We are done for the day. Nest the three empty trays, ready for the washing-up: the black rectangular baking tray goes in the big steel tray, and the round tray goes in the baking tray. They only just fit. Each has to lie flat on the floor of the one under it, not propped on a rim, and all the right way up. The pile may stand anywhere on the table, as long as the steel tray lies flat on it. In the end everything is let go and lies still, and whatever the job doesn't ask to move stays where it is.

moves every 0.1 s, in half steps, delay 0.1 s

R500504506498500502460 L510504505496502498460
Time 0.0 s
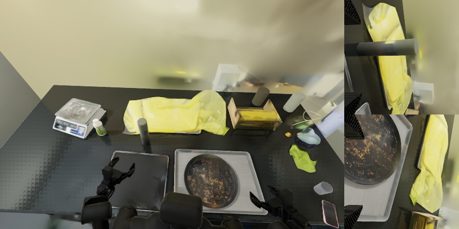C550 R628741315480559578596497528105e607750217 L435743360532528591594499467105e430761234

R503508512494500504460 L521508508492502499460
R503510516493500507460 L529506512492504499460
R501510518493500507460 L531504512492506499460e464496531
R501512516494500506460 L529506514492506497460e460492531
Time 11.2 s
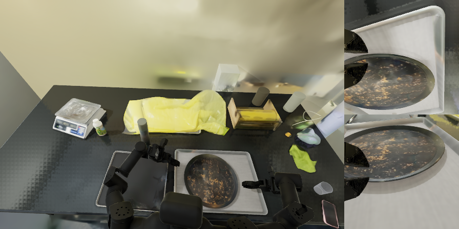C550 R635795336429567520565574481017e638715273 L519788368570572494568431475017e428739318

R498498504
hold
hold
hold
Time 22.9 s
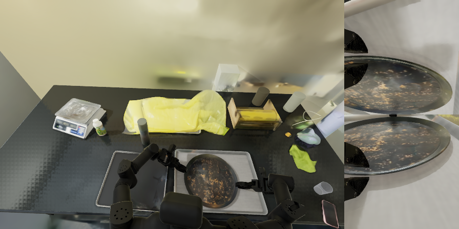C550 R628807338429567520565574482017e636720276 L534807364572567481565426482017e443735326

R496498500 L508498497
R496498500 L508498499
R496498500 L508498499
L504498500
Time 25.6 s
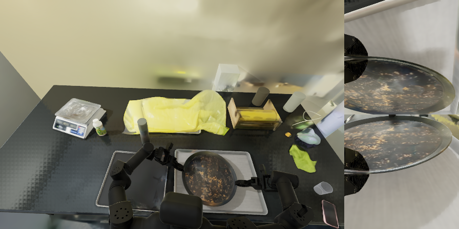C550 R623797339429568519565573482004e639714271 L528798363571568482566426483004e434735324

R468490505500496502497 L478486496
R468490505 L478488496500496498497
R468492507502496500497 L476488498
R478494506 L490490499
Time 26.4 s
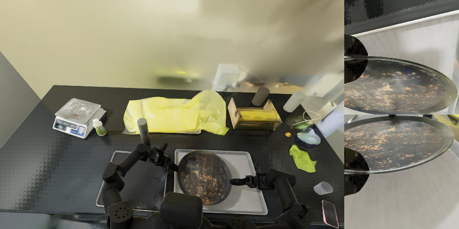C550 R613796340429568517566574484004e639714270 L518796361572568484566426485004e425735320

R468496505500496500497 L478492496
R468496505 L478494496
R468496507502496502497 L478492498500498498497
R468498507 L476492496500496498497
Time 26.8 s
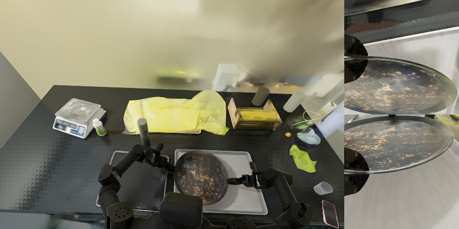C550 R607796341428568516566573485004e639713270 L512796361572568486566427486004e419734317

R476498506 L486494497
R476498506500496500497 L486494499
R470496506 L482494499
R464496507502496502497 L474494498500498498497
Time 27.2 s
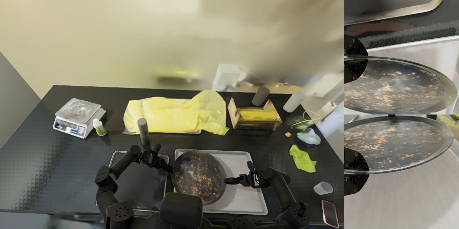C550 R603796342428568515567573486004e639714271 L507796360572568487567426487004e416734315

R466498507 L476494496500496498497
R464498507500496502497 L474494496
R464496507500494502497 L474494498
R466496507 L476494500502498498497
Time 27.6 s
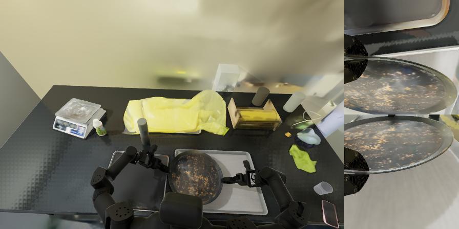C550 R597796343428568513566574487004e639714271 L501796359573568488567426489004e412733312

R466496507e501494508 L476494498502496498497
R474496504e500492506 L486494499
R476496504502496500497 L486494499
R472496506 L482494497
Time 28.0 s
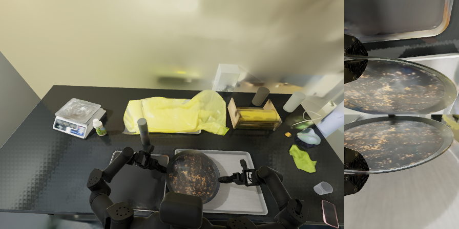C550 R593796343428568513567574488004e638714272 L497796358573568489567426489004e408732310

R466498507500496502497 L476494496500498498497
R464498505 L476494496
R464498505500496502497 L474494496500496498497
R466498505 L474494496
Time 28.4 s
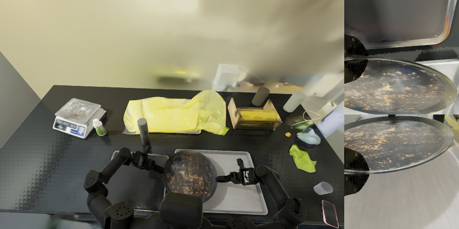C550 R588796344427568511567573489004e638715273 L491796358573567490567426490004e406731308

R464498505502496500497 L474496496
R464498505502496500497 L476494498500498498497
R476500502 L486496497
R476500502500496502497 L486496497
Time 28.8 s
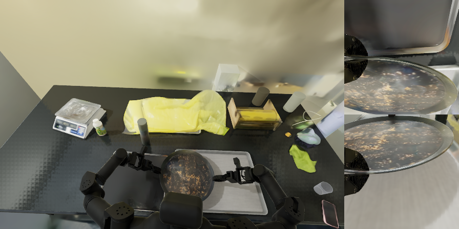C550 R583796345427568511567573491004e637716274 L486796357573567491567426491004e402729305

R468500505 L480494498500498498497
R462498505 L472494498
R464498505500496502497 L474494498502496500497
R464498505 L476494498
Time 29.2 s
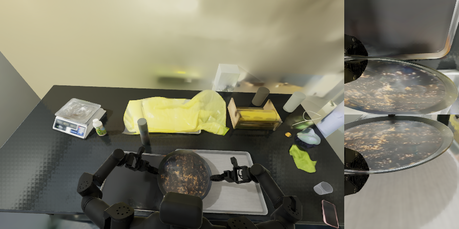C550 R578796346427568509567573491004e637717275 L481796356573567492567426492004e400728303

R464498505500496502497 L474496498500496498497
R464496505 L474494498
R464496505500494500497 L474496498
R474496504e497496512 L484496499
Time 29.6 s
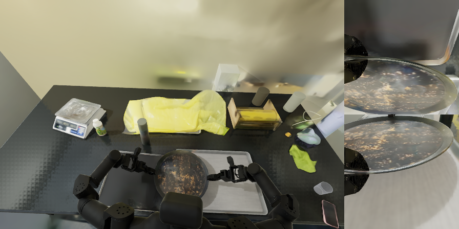C550 R572796347427568508567573492004e636718277 L475796355574567494567426494004e397726300

R474498502 L484496499500498500497
R470498502 L480494498
R464496505502496502497 L476494498502496498497
R464496507 L474494498
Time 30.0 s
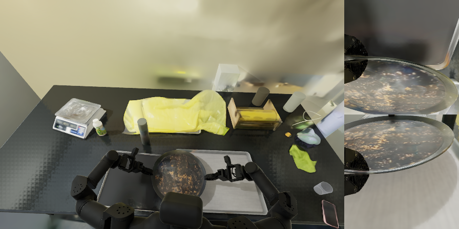C550 R568796347427568507568573493004e635718279 L471796355573568494567426494004e395725299

R464496505 L474496498
R464496505500496502497 L474496498500496498497
R464498505 L474496496e487480491
R464498505500496502497 L474496498e487480493
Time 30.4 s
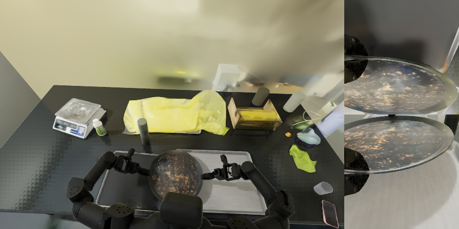C550 R561796348427568505568573495004e633720281 L464796353574567496567426496004e393722296

R474498504 L486494501
R474496504 L484496499500498500497
R468496503500496502497 L478496498
R462498503 L474498496500496498497
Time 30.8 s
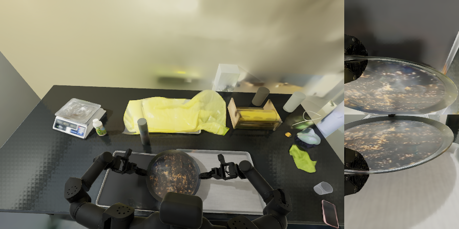C550 R557796349427568505568574496004e632721283 L460796353574567497567426496004e391720295

R464498505500496500497 L474498496
R464496505 L474496498
R464496505502496502497 L474494500502496500497
R464498505 L474494498
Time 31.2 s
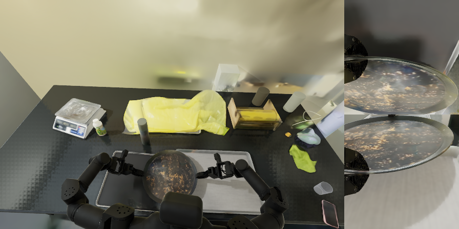C550 R552796350427568503568573497004e630722286 L454796352574567498567426498004e390718293

R462498505500496502497 L474496498
R474496502 L484496501
R474496502 L484496499500498498497
R468496503500496500497 L480494498
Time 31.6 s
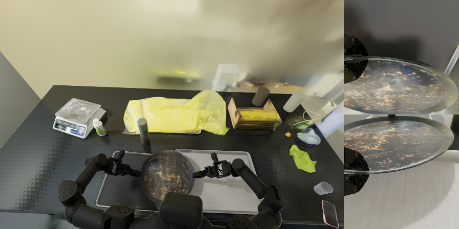C550 R546796350426568502568574498004e628724288 L449796351574567499567426499004e388716291

R462498505 L474496498500496498497
R464498507502496502497 L474496498
R464498505 L474496498500496498497
R464496505500496502497 L474494500
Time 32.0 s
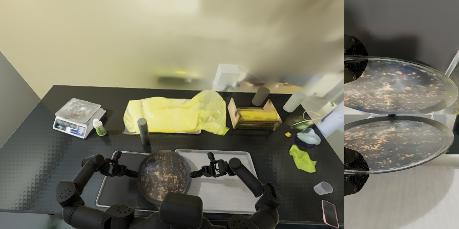C550 R540797352426568501568574499004e626725291 L443796350574567501567426500004e387714289

R464496505 L474496500
R464496505500496500497 L474496500502496500497
R474496502 L484496499
R474498502 L484496499
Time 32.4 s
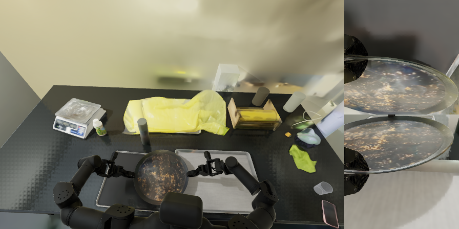C550 R535796352427568500568573500004e623726293 L438797350574568502568426501004e386713288

R470498502500496502497 L480496500
R464498503 L474496498500496498497
R464498503 L476496498
R464498503500496500497 L474498498
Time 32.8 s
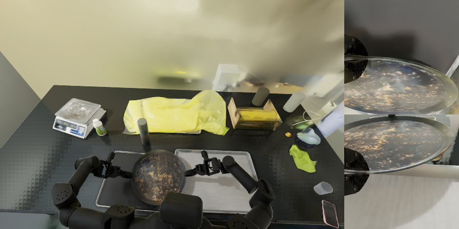C550 R531797353426568499568574501004e621728295 L433796349574567503567426502004e385712287

R464498505 L474498498500496498497
R464498505500496502497 L474496498
R464498503 L474496498
R474496502 L484498499
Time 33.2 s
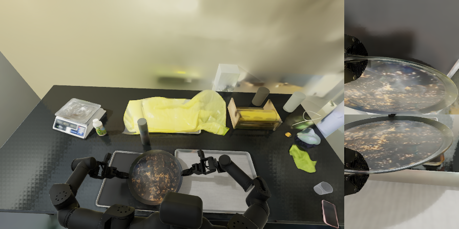C550 R525797354426568497568574502004e618729298 L427797349574567504567426503004e385711286

R474496502500496500497 L486498499500496500497
R468496505 L480498498
R462496505502496502497 L474496498
R464498503 L474498498502498498497
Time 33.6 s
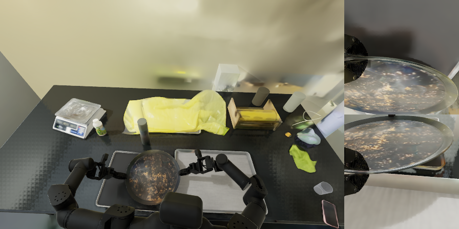C550 R520797355427568496568573503004e614730301 L423797348574568505567426504004e384710285

R464498503500496502497 L474498498502496498497
R464498503 L474498498
R464496503500496500497 L474498498500496500497
R464496503 L474498498
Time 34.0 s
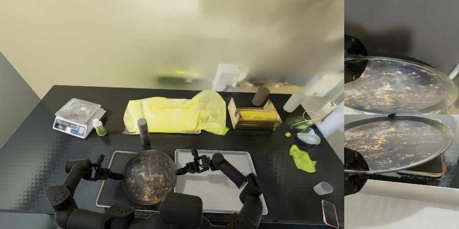C550 R514797355427568495568574505004e611731303 L417797347574567507567426505004e384709285

R474496502 L484496501
R474498502500496502497 L484498501
R468496505 L480496500500498498497
R464498503 L474498498500496498497
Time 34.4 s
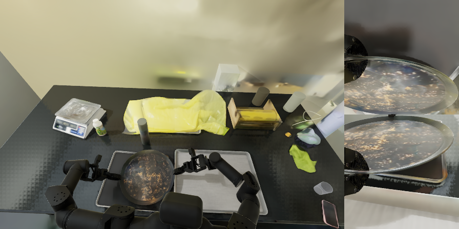C550 R509797356427568494567574505004e607731306 L412797346573567507567426506004e384709284

R464498503500496500497 L476498498
R464498503 L474498500502496500497
R464496505502496502497 L476498500
R464498503 L474498498
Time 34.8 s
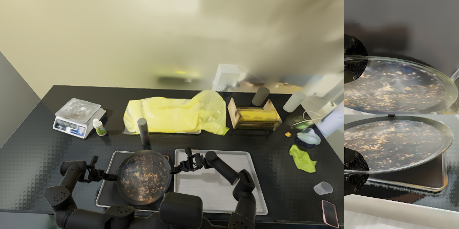C550 R503798357427568492567574507004e602732309 L406797345573568509567426508004e384709284

R464498503500496502497 L474498498500496498497
R476496502 L486500501
R478496502 L488498503
R474496500500496500497 L484498501
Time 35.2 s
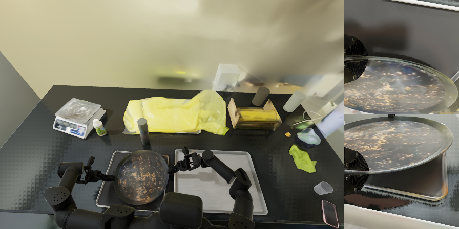C550 R499798358427567492567574508004e598732311 L402797345573567510567426509004e384709284

R472496502 L482498501
R476498502 L486500503502498500497
R478498500 L488500503
R478498500 L488498501
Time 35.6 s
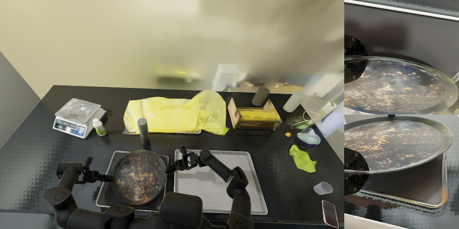C550 R495798359427568491567574508004e595732313 L399798344573568511567426510004e384709285

R480498500500496500497 L488498501502498498497
R482498499 L490498503
R484498499 L492498503
R484498499 L494498502
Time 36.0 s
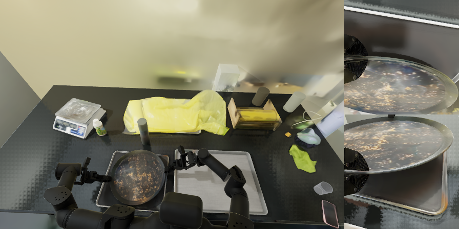C550 R492798359427568490567574509004e592731314 L396798344573567511567426510004e384710285

R486498499 L494498504
R486498499 L494498504
R488498499 L496498504502498498497
R488498499 L496496502
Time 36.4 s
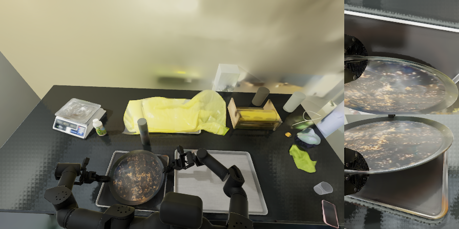C550 R490798359427568489567574509004e591732314 L394798343573567512567426510004e385710285

R488498501 L498496502
R488498501 L496496504
R488498499502498502497 L496496504
R490498501 L498498504
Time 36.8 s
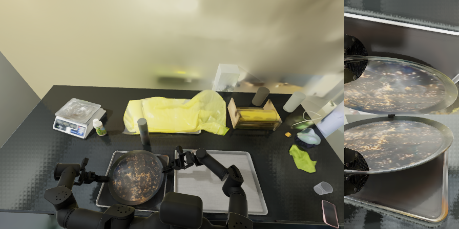C550 R489798359427568489567574509004e590732315 L393798343573567512566426511004e385710285

R490498499 L498498502
R488498499 L498498502
R488496499e491490509 L498498502
R488496499e491490509 L496498502
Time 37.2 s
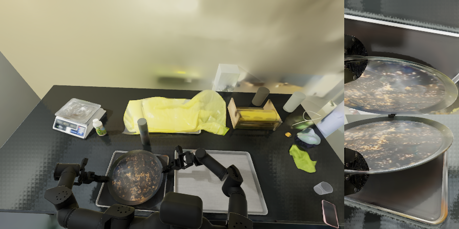C550 R488798359427568489567574510004e589732315 L392798343573567512566426511004e385711286

R490496501 L498496502500498500497
R490496499500498500497 L498498502
R488496499 L496496502
R490496499 L498496502
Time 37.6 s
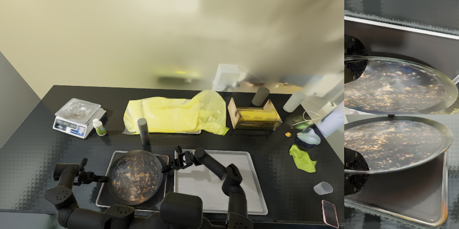C550 R487798360427568489567574510004e588730316 L391798343573568513567426511004e385711286

R492496499 L500498504
R494496498 L502498504
R494496498 L502496504
R494496498 L502496504
R494496498 L502496504
R494496496 L502498504
R494498496 L502498502
R494498496
R494500494 L502500500
R494502494
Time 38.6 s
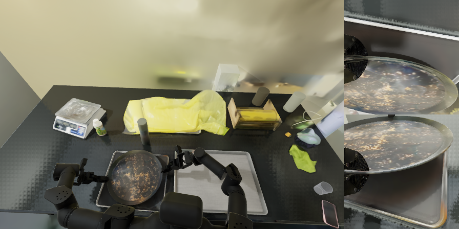C550 R487798360427568489567573510004e588730316 L391798343573568513567426511004e385711286

R493502493 L502500498
R493502493 L502502498
R493502493
R493502493 L502500500
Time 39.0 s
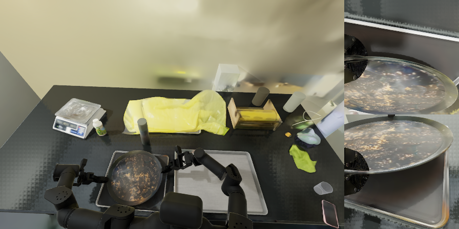C550 R487799359427568489567573510004e588731316 L391799342573568513567426511004e385711285

R493502493 L502502500
R493502493 L502502500
R493502493 L504500500
R495502492 L504502498
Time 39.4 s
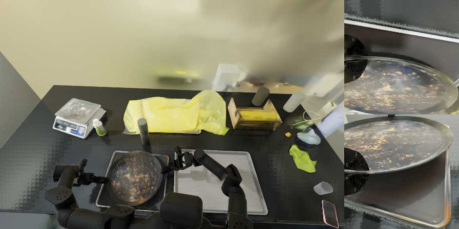C550 R487800359427568489567573510004e588731315 L391800342572568513567426511004e385711285

R493502493
R493502493 L502500500
R493502493 L502500500
R493502493 L502500500
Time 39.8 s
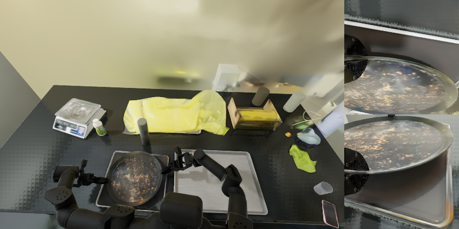C550 R487800358427568489567573510004e588732315 L391800341572568513567426511004e385711285

R495502492 L504500498
R495502492 L504500500
R493502493e498494504 L502500500
R494502494e498492504 L502500502
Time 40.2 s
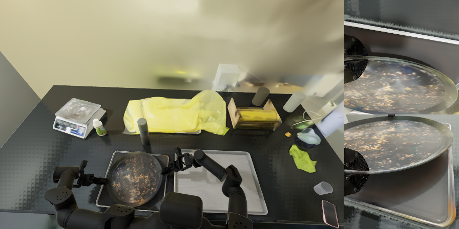C550 R487801357427568489567573510004e589732315 L391801340572568513567426511004e385711285

R496502496 L504500502
R496502498 L504502504
R496502498 L504502504
R494502496 L502502504
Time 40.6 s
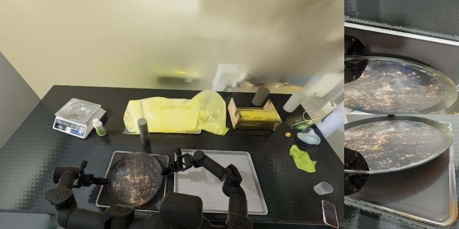C550 R487802357427568489567574510004e589731315 L391802340572568513567426511004e385712285

R494502496 L502502502
R494504496 L502504502
R494504496 L502504502
R494504496 L502504502
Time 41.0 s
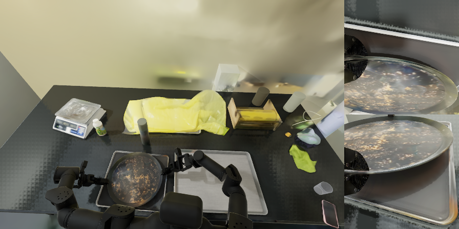C550 R487803357427568489567573510004e589731315 L391803340573568513567426511004e385712285

R492504497 L502502502
R492504495 L502504502
R494504494 L502504502
R494504496 L502504502
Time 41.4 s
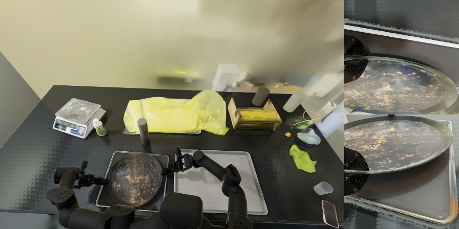C550 R487804357427568489567573510004e588732315 L391804340573568513567426511004e385713285

R494502496
R494502496 L502502502
R494504496 L502502502
R494504494 L502502502
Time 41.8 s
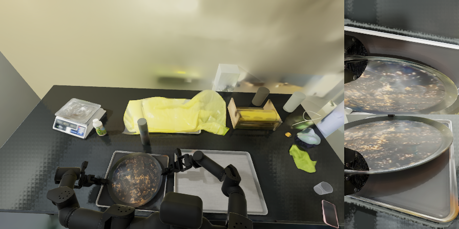C550 R487805357427568489567573510004e588732315 L391805341573568513567426511004e385713286

R492504495 L502502502
R492504495 L502504502
R494502496
R494502496 L502502502
